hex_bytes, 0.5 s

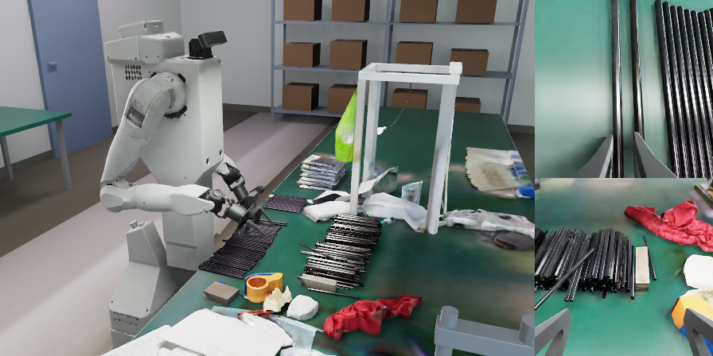R -2 736 1496, 88 36 -32, -35 2 -94, 89. L -58 886 1927, 49 77 -40, -34 -25 -91, 16. Camera 903, 0 34 94, 100 0 0

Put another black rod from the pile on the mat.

800800800800800800032A0F95778376B7C4888D13
